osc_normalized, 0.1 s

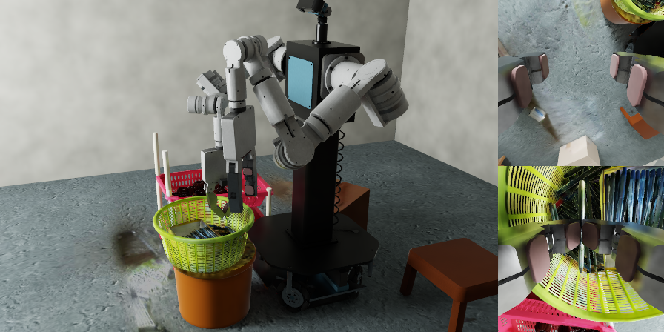R 408 20 434, 0 0 -100, 100 5 0, 14. L 459 415 673, -5 1 -100, -69 -73 3, 102. Camera 901 1675 1273, -32 -88 -34, -94 34 0

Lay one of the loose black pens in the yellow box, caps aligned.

[0.000, 0.009, 0.003, -0.002, -0.005, -0.320, 0.74, 0.000, 0.000, 0.000, 0.000, 0.000, 0.000, -1.00]
